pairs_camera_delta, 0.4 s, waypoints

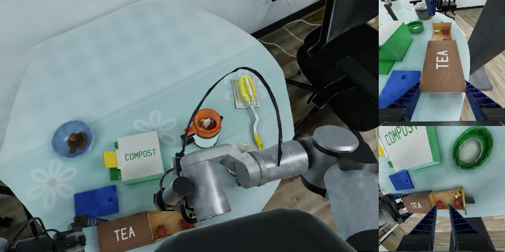R -47 225 744, -28 35 89, 96 7 27, 30. L -235 329 779, 79 2 61, 26 89 -37, 92. Camera 867, 0 -38 -92

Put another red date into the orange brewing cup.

R: position x=-21 y=+66 z=+0 rotation rx=-0.8 ry=-5.3 rz=-13.0 grip=-1 | L: position x=+0 y=+0 z=+0 rotation rx=+0.2 ry=+0.1 rz=+0.1 grip=-13
